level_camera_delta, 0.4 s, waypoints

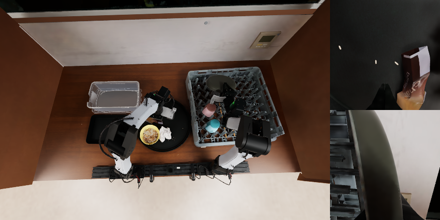R 351 740 440, -6 6 100, -1 -100 6, 17. L -45 837 292, 2 100 7, -23 7 -97, 0. Camera 895, -1 93 36, 100 1 0

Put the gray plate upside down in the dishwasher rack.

R499503500500499501483 L502500502502501502500
